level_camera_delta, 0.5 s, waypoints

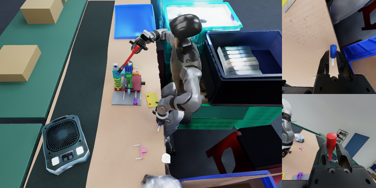R -30 623 764, -29 -23 -93, -79 -49 37, 20. L 112 927 519, -1 100 0, 93 1 -36, 15. Camera 948, 0 79 61, 100 0 0

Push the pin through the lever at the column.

R500500500500500500480 L500478502500503498485
